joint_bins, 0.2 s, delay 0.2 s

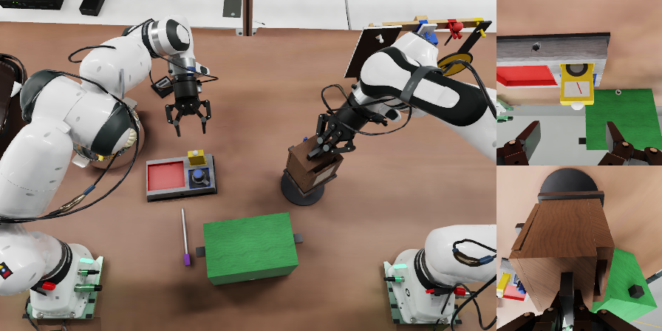R joints 1 -21 27 -144 49 111 59, 279 -198 272, -32 48 -82, -83 -55 0, 14. L joints -46 52 29 -75 -47 64 -19, 396 176 148, -85 -14 -51, 15 -99 2, 76. Camera -151 -7 1105, 42 0 -91, 2 -100 1

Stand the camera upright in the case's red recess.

128 128 128 128 128 128 128 0 128 128 128 128 128 128 128 216
